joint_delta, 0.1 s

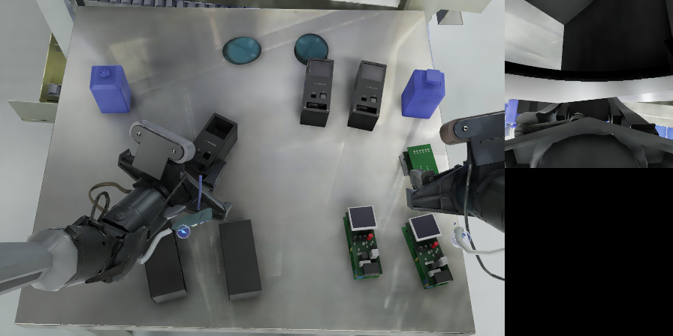R joints 13 63 -32 1 26 0, 271 -238 95, 60 12 -79, -19 98 0, 56. L joints -39 94 -25 -16 -32 8, 311 85 36, 74 -41 -53, 48 88 -1, 40. Camera -4 20 712, 41 -1 -91, 1 -100 2

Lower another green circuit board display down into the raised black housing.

R500500500500500500501 L469394500426553444460
